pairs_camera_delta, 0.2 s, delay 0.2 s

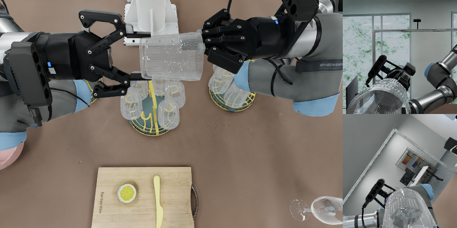R -40 -96 370, 100 -2 8, -2 86 51, 67. L 30 -126 386, -99 9 -11, -12 -91 39, 7. Camera 815, 7 -41 -91

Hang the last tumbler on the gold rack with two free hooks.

R: position x=+4 y=-1 z=-1 rotation rx=+0.3 ry=-0.1 rz=-0.4 grip=-40 | L: position x=+0 y=-1 z=-1 grip=+36
